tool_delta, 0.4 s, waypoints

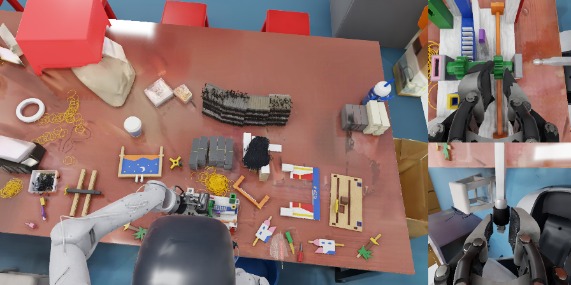R -18 1335 133, -64 69 34, 71 70 -9, 20. L -22 1330 322, 74 66 -12, -15 -2 -99, 10. Camera 1396, 1 90 44, 100 -1 0

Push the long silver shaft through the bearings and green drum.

R504497509501500501480 L500500500500500500490
